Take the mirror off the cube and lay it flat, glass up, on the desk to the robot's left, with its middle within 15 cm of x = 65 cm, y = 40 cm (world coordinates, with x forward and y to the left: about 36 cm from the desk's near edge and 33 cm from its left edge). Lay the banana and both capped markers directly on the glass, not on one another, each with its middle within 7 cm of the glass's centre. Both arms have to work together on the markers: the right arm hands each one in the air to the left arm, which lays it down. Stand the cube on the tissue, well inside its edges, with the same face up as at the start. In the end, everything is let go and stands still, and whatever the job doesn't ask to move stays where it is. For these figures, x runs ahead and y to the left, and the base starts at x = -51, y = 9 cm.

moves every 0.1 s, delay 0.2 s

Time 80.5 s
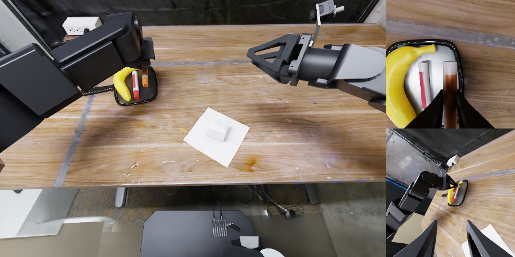C561 R531561327420525555552574542038e636545261 L458604365498594534599496517017e412554293

R508502500 L496512501
R507502499 L499513500
R509502499 L500515498
R509502499 L500513498
R508502499e503503492 L499510500
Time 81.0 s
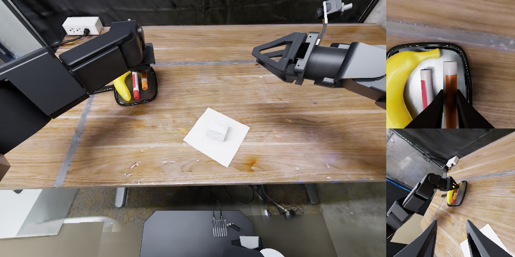C561 R533561327420525555552574543038e637544259 L456609366494594534598500518017e414555293

R507502499e502504492 L499509500
R506502500 L500510500
R505502500 L500510499
R505502500 L500507500
R505503500 L499503500
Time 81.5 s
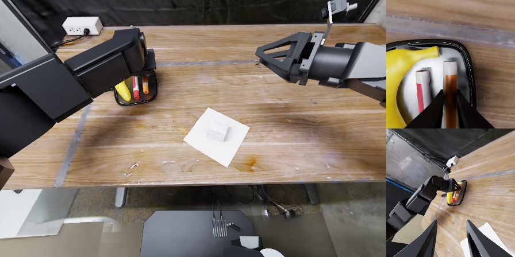C561 R534560326420525555552574542038e637544258 L456613366493594534598501518017e415557293

R505503500
R505503500
R505502501
R503501501
hold
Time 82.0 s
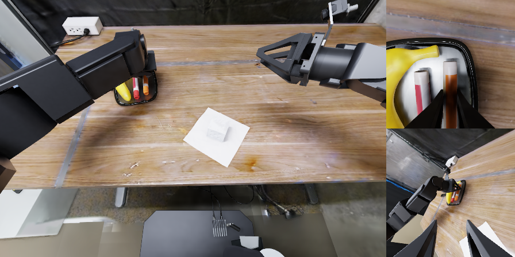C561 R535561326421526555553574542038e638544257 L456614366493594534598501518017e415558293

hold
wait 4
L500500500500500500516
L500500500500500500516
L500500500500500500514
hold
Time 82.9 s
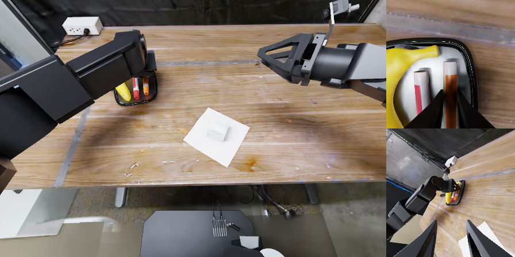C561 R535561326421526555553574542038e638544257 L456614366493594533598500519029e415558293

hold
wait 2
L500479500
L500458500
L501436505503501500500
L497426508505501501500
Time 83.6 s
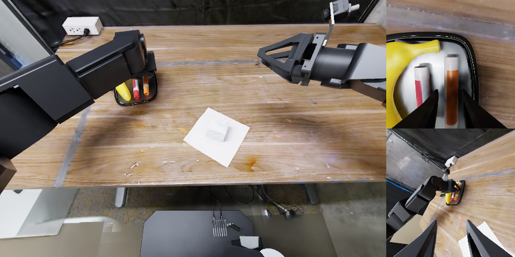C561 R535561326421526555553574542038e638544257 L458611364494596529598500519031e414555293

L494454505504501502500
L496483502502501501500
L496502498
L495503498
L495501498
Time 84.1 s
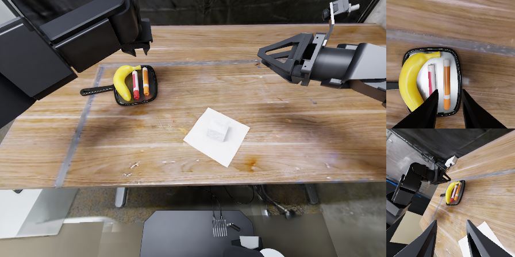C561 R535561326421526555553574542038e638544257 L458591367495594533598499519031e412545296

L496501498
L495501499
L497501499
hold
hold
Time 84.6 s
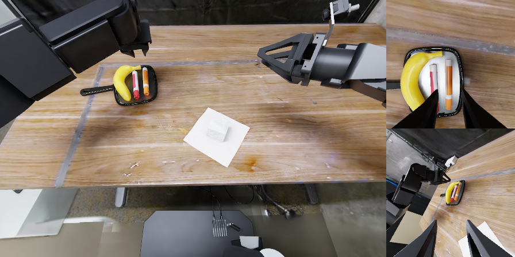C561 R535561326421526555553574542038e638544257 L457591367494594533598499519031e412545296

hold
hold
hold
hold
hold
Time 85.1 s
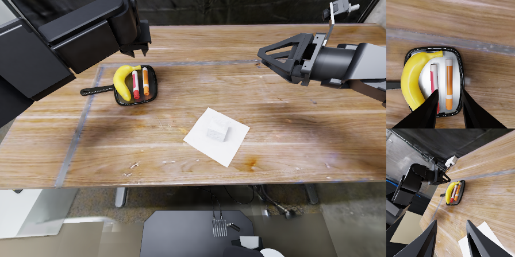C561 R535561326421526555553574542038e638544257 L457591367494594533598499519031e411545296

hold
hold
hold
hold
hold
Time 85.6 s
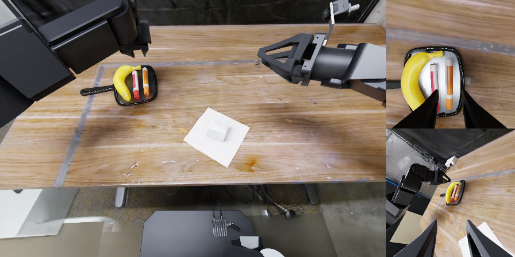C561 R535561326421526555553574542038e638544257 L457591367494594533598500519031e411545296

hold
hold
hold
hold
hold
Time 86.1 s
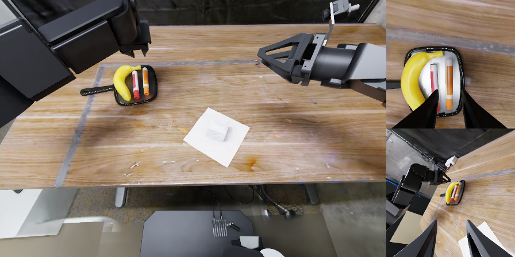C561 R535561326421526555553574542038e638544257 L457591367494594533598500519031e411545296

done
